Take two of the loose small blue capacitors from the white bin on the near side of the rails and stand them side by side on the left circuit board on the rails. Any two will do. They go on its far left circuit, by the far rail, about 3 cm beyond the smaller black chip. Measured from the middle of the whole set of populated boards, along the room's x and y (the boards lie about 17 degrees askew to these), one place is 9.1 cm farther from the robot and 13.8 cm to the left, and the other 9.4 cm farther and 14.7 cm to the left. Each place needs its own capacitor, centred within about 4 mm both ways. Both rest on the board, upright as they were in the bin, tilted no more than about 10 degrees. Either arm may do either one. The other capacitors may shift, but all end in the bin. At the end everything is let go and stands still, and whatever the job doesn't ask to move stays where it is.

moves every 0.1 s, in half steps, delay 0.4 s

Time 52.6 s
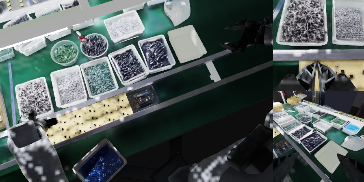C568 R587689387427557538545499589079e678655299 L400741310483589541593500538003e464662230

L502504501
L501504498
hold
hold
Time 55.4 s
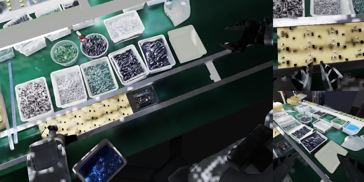C568 R587689387427557538545499589079e678655299 L425738292487592538595501530014e466656201

L564514453495506497500
L539508470
L537508472498504499500
L549512465498506499500
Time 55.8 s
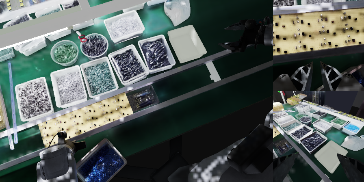C568 R587689387427557538545499589079e678655299 L434740285488592537596502527014e468654193

L562518452495506497500
L537510469
L537510472498504499500
L549514465498506499500
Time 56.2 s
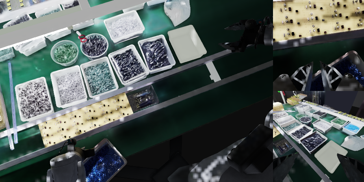C568 R587689387427557538545499589079e678655299 L443741278490593536597501523014e471651187

L563520455495506497500
L537512472
L532512476498502499500
L534514474497504501500
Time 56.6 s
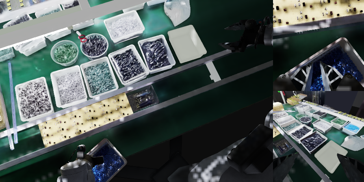C568 R587689387427557538545499589079e678655299 L452744272492594534598501520014e474649182

L540516469497504498500
L531512477
L525510480498502499500
L519508486
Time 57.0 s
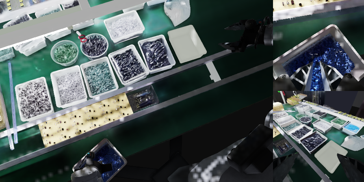C568 R587689387427557538545499589079e678655299 L460747266493594533599501517014e477647179

L514506490
L514506490
L514506490498502499500
L511506490
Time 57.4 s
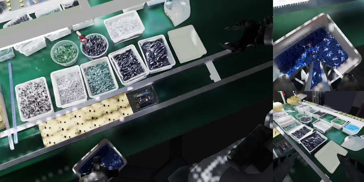C568 R587689387427557538545499589079e678655299 L466749262495595532599501515014e479645176

L511506490
L513506492
L509504494
L504502498
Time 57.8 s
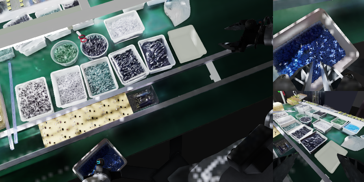C568 R587689387427557538545499589079e678655299 L468750260495595531599501514014e479645176

hold
hold
L499508502
L495516504
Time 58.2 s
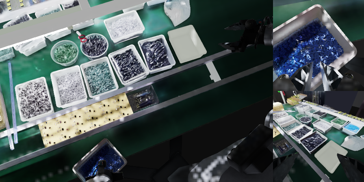C568 R587689387427557538545499589079e678655299 L470751259495595531599500514014e480644176

L496520507
L497520505
L499516504
L499510502
L501510503
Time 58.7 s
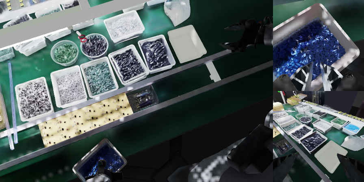C568 R587689387427557538545499589079e678655299 L469753260495595531599500514014e479645176

L501512503
L502510501
L502508501
L502508501
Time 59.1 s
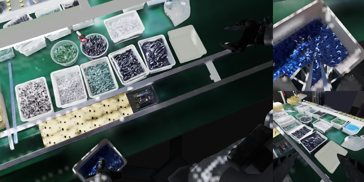C568 R587689387427557538545499589079e678655299 L469755260495595531599500514014e477647178

L502506501498502499495
L503502499498502499495
L502500501500500500495
L500500500500500500495
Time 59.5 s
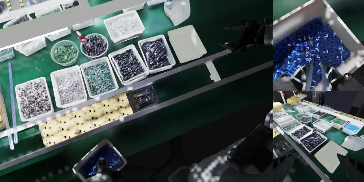C568 R587689387427557538545499589079e678655299 L469757261495595531599500514014e477648179

L502500501500500500495
hold
hold
L498486503
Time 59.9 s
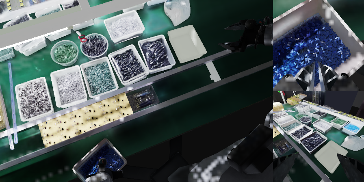C568 R587689387427557538545499589079e678655299 L469757261496595531599500514005e476648179

L494470506500500500507
L465450525502498501500
L442438541503496502500
L429446550507492504500
L436462547507492504500
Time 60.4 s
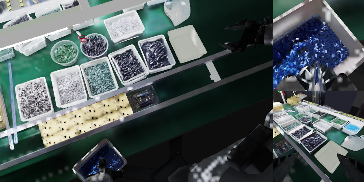C568 R587689387427557538545499589079e678655299 L470756261496595530599500513003e477648179

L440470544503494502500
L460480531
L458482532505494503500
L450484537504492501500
